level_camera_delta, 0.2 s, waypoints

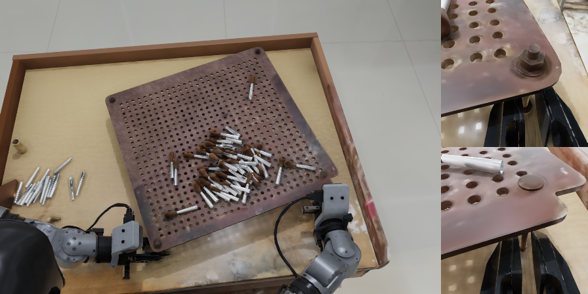R 211 766 359, -4 34 94, 100 0 4, 10. L -111 768 225, 91 41 10, 12 0 -99, 12. Camera 788, 0 86 52, 100 0 0

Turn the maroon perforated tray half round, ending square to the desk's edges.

R500501502499501500490 L502498501501500500499
